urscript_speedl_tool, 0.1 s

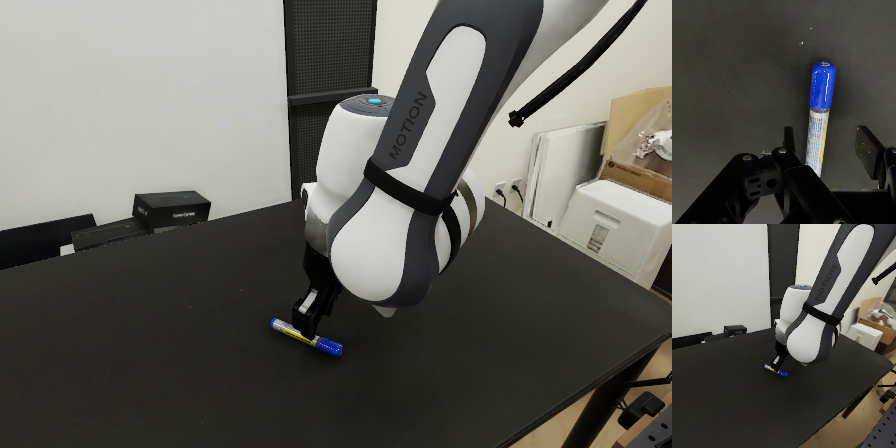R -18 449 426, -16 98 10, -46 2 -89, 50. Camera 504, 1 54 84, 100 -2 0

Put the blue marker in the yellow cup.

speedl(in_tool([0.003, -0.006, 0.043, 0.03, 0.00, -0.02]), a=5)
rq_move(109)
